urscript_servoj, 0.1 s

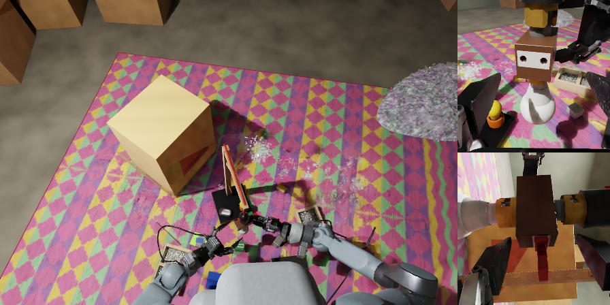R joints -41 40 -41 81 -65 23 47, 379 -32 282, 33 95 1, -1 -1 100, 64. L joints 85 -49 -4 -101 -21 -20 21, 337 36 269, 58 -80 -16, -80 -59 3, 79. Camera 42 43 1476, 48 0 -88, -3 -100 -2
servoj([-0.7241, 0.6902, -0.7182, 1.4079, -1.1352, 0.4097, 0.8137]) # right
rq_move(93) # right
servoj([1.4868, -0.8632, -0.0670, -1.7633, -0.3750, -0.3408, 0.3672]) # left
rq_move(55) # left

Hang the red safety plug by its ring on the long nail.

servoj([-0.7422, 0.6295, -0.7223, 1.4020, -1.1513, 0.4250, 0.8698]) # right
rq_move(94) # right
servoj([1.4430, -0.8052, -0.0890, -1.7500, -0.4611, -0.3950, 0.4871]) # left
rq_move(54) # left
